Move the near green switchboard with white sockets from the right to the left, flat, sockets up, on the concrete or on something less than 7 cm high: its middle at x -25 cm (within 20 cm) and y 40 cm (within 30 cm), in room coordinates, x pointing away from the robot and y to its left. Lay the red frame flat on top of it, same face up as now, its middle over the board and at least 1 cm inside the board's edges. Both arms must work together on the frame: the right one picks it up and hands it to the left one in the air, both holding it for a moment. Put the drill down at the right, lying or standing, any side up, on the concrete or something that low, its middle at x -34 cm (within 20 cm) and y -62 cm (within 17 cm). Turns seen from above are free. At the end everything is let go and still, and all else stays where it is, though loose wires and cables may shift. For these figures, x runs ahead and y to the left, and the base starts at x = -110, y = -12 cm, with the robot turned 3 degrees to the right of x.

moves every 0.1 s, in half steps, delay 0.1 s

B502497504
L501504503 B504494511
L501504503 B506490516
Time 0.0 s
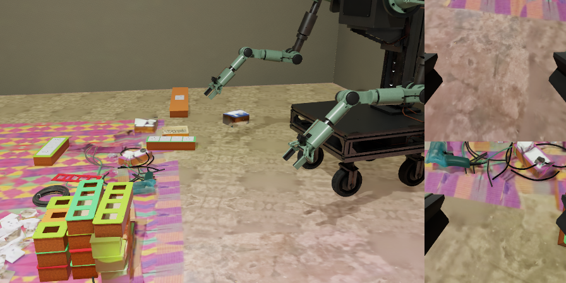C519 R494636814432570478471501596077e624587858 L572648607431570479473502596076e706589644 E500547

B507488518
B508487521
B508487521
B508487522
B508487522
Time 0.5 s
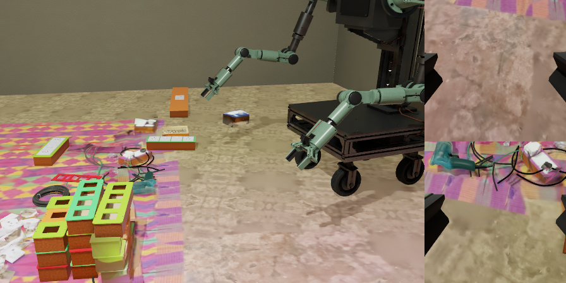C519 R490636808433570476467501594077e618587857 L576648605432570476469502595076e708589647 E500547

B508487522
B508487522
B508487522
B508487522
B509486522
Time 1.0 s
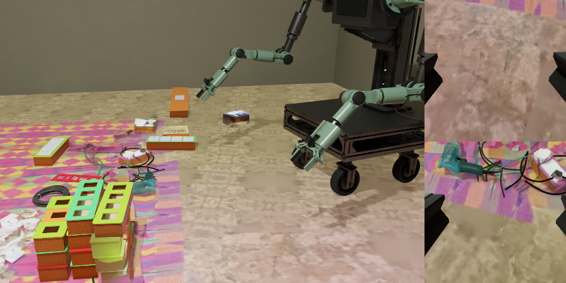C519 R484636801435570472462501593077e610587856 L580648602433570473464502593076e710589651 E500547

B509486522
B509486522
B508487522
B508487522
B508487522
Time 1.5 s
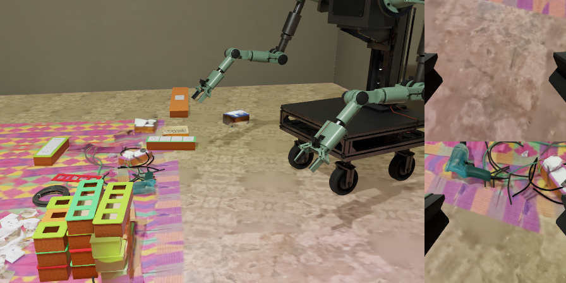C519 R479636794436570469458501591077e602587855 L584648599435570470460502592076e712589654 E500547

B508487522
B508486522
B508487522
B508487522
B508487522
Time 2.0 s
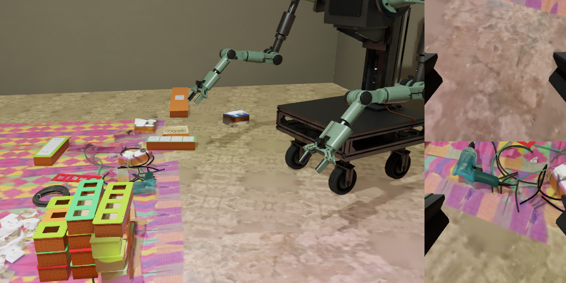C519 R474636786438570466454501589077e594587853 L589648597436570467456502590076e714589658 E500547

B508486522
B508486522
B508486522
B508487522
B508487522
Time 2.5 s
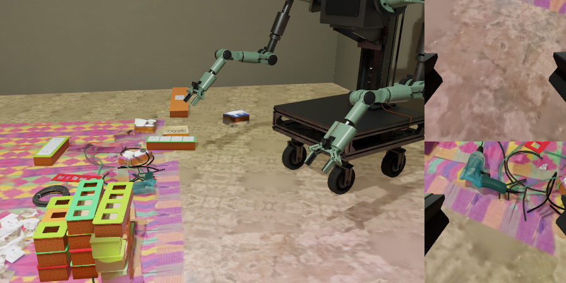C519 R470636778439570463449501586077e586587851 L594648595438570464451502587076e715589662 E500547

B508487522
B508487522
B508486522
B508486522
B508486522
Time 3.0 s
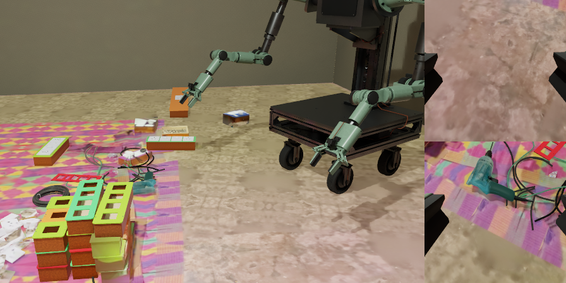C519 R466636769441570460445501584077e578587848 L599648593440570461447502585076e717589666 E500547

B508486522
B508487522
B508487522
B508487522
B508487522
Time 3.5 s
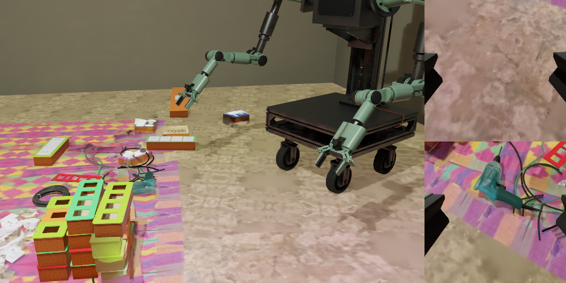C519 R462636761443570457441501581077e571587845 L604648591442570458443502582076e718589670 E500547

B508486522
B508486522
B508486522
B508486522
B508487522
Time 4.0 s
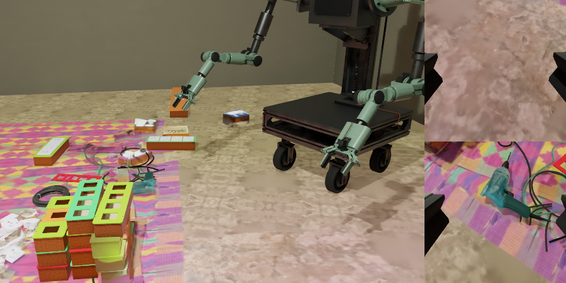C519 R459636753445570455437501578077e563587842 L608648589444570455439502579076e719589674 E500547

B508487522
B508487522
B508486522
B508486523
B508486522
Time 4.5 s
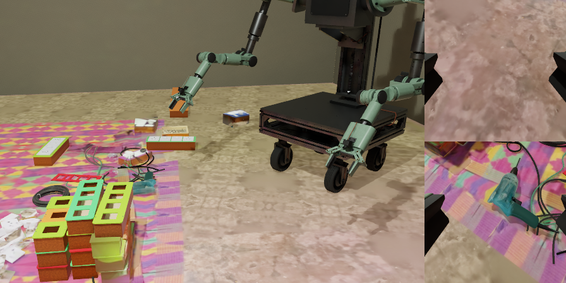C519 R456636744448570452434501575077e556587838 L613648588446570452435502576076e720589678 E500547

B508486522
B507487522
B507487522
B507487522
B508486522
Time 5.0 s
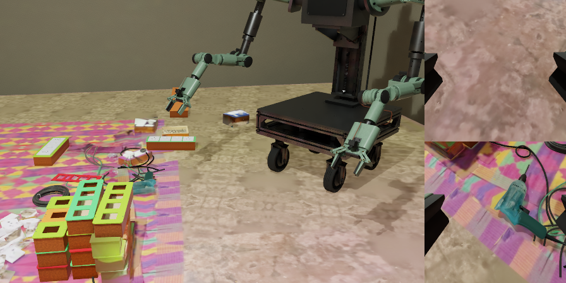C519 R454636735450570450430501571077e549587834 L619648587449570450432502573076e720589682 E500547

B508486522
B508486522
B508486522
B508487522
B507487522
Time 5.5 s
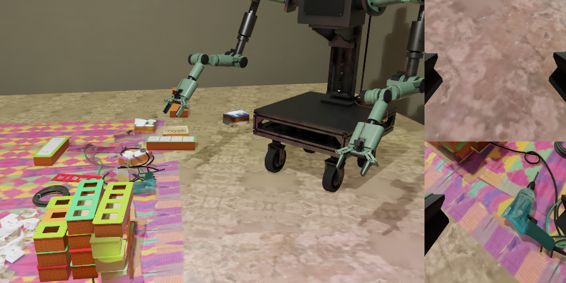C519 R452636726453570447427501568077e542587829 L624648586451570447428502569076e720589686 E500547

B507487522
B507486522
B508486522
B508486523
B508486522
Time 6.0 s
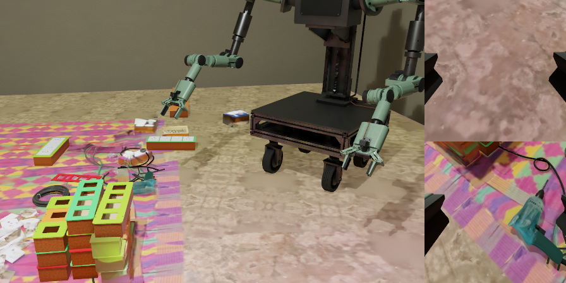C519 R451636717455570445423501564077e536587825 L629648586454570445425502566076e721589690 E500547

B507486522
B505490517
B503493511
B502496506
hold
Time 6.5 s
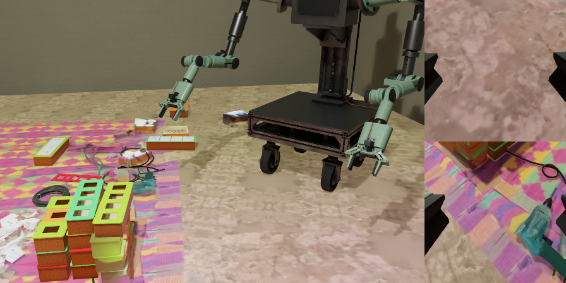C519 R450636709457570443421501561077e531587821 L633648586456570443422502563076e721589693 E500547

hold
hold
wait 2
R495498526502504499500 L500486500
R487498552502508496500 L500472500
R480498586502512493495 L500464500
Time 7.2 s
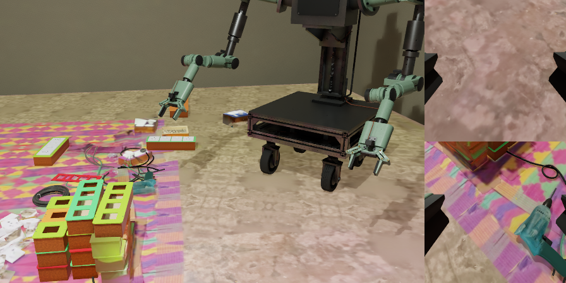C519 R450635711457571444421502562077e530587822 L634646586457570443422502562076e721589693 E500547

R475494607502516493495 L500462500
R473494621505518494494 L500462500e517496480
R471494627506520491500 L500460500e519494476
R469494631506520491500 L502460499
R471492630504520492500 L500460500
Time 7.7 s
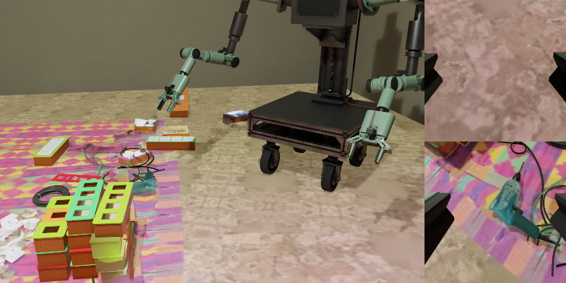C519 R443633741454576453432505574071e532587836 L634635586457570443422502562076e723588690 E500547

R471492630504520492495 L500460500
R472494632506520491495 L500460500
R471492630506520491494 L500460500
R471492630504520492500 L499460498
R469492631504520492500 L500460500
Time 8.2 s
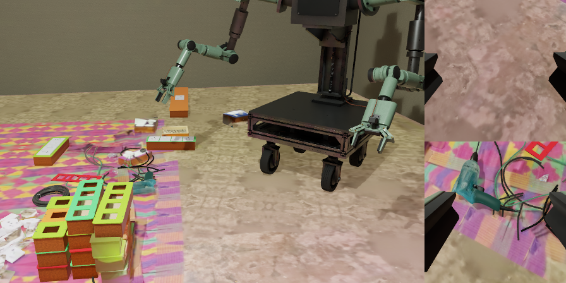C519 R435631775453581465448506585065e531584852 L635625586457570443421502562076e724587687 E500547

R471492630506520491500 L500460500
R471490630506518491495 L500460500
R471490630504518492495 L499460498
R471492630504520492494 L499460498
R471492630506520491500 L499458498
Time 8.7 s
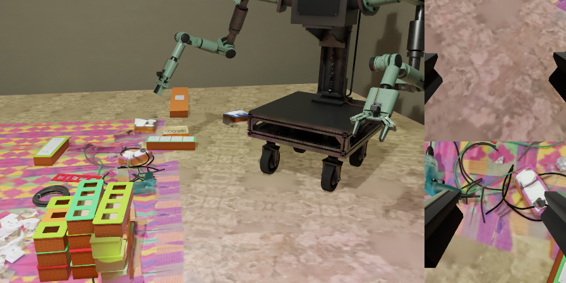C519 R427629809455586477464506593060e529578867 L635615586457570443421502562076e722587683 E500547

R471492630506520491500 L500458500
R471490630504520492500 L500458500
R471490630504520492495 L500460500
R470490630506520491495 L499460498
R470490630506520491494 L499458498
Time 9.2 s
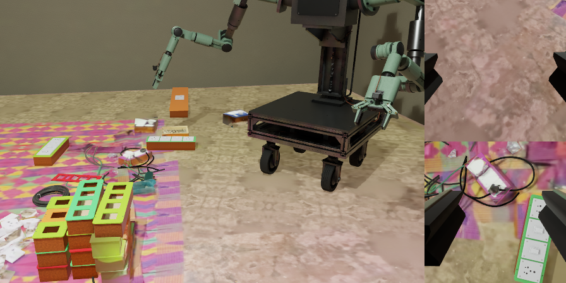C519 R419627844459590489483504598055e524570878 L635604586457570443421502562076e720586678 E500547

R470490630505520494500 L499458498
R474492618505518494500 L499458498
R475492606504516492500 L500460500
R480492583504512495500 L498464501
R484494562502510496500 L500468500
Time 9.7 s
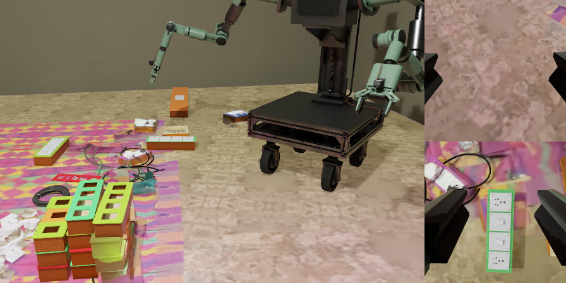C519 R412625875464593499500501600052e518562886 L635593586457570443422502562076e717584672 E500547

R493498530 L499482498
R497498510 L499496498
hold
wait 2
R499514498e501514502 L500514500e500514500
R500528500e501528502 L500528500e500528500
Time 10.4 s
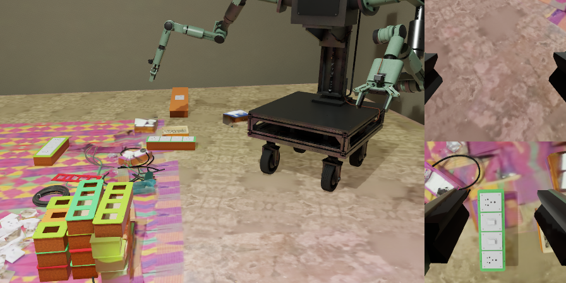C519 R411625881466594501503500600052e515561888 L634590586457570443422502562076e715584670 E500547

R500536500e502536499 L500536500e500536500
R500536500e502538499 L500536500e500536500
R502536499e503536500 L500536500e500536500
R500534500e501536502 L500536500e500536500
R500534500e500536500 L500534500e500536500
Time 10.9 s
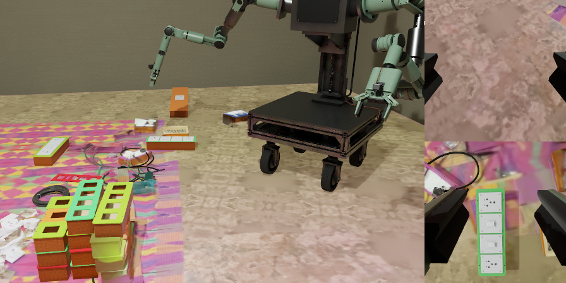C519 R411633881466594501503500600052e515569888 L634598586456570443422502562076e715592670 E500547

R500536500e502536499 L500534500e500536500
R500536500e502536499 L500536500e500536500
R500536500e500536500 L500536500e500536500
R500536500e501536502 L500536500e500536500
R500536500e500536500 L500536500e500536500
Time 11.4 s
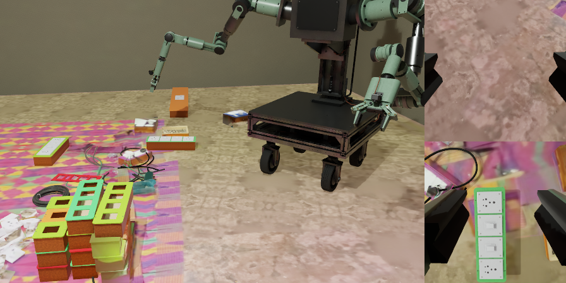C519 R411642881466594501503500600052e515577888 L634607586457570443422502562076e715601670 E500547

R500536500e500536500 L500536500e500536500
R500536500e502536499 L500534500e500534500
R500536500e500536500 L500536500e500534500
R500534500e501536502 L500536500e500536500
R500536500e501536502 L500536500e500536500
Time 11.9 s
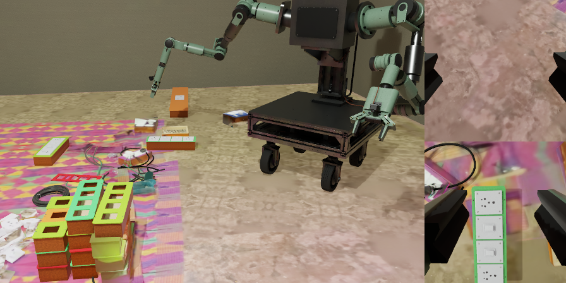C519 R411651881466594501503500600052e515586888 L634616586457570443422502562076e715610670 E500547

R500536500e500536500 L500536500e500536500
R500536500e502536499 L500536500e500534500
R500536500e502536499 L500536500e500534500
R500534500e500536500 L500536500e500536500
R500534500e500536500 L500536500e500536500
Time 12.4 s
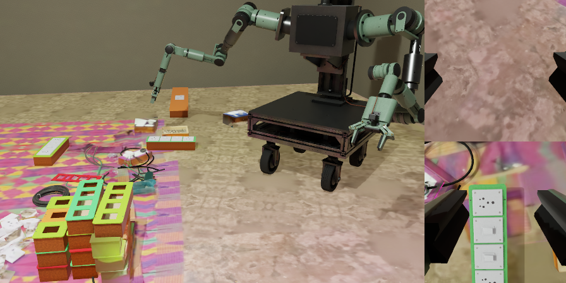C519 R411659881466594501503500600052e515595888 L634625586456570443422502562076e715618670 E500547

R500536500e500536500 L500536500e500536500
R500536500e500534500 L500534500e500536500
R499536498e500534500 L501536502e500536500
R499536498e500536500 L500536500e500536500
R500536500e502536499 L500536500e500536500
